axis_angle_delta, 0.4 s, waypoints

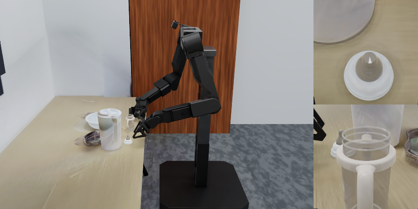R 473 86 66, 27 96 -5, 96 -27 0, 66. L 447 333 59, 77 0 -63, -1 -100 0, 69. Base. Camera 304 1981 846, 1 -94 -34, -100 -1 0

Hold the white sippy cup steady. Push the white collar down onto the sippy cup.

right position: 0.0 0.2 0.0; rotation: -0.68 -0.23 -0.70 0.5; gripper: 6.7
left position: 0.2 -0.2 -0.2; rotation: 0.08 -0.41 -0.91 0.9; gripper: 7.1
base: -0.1 0.0 0.1
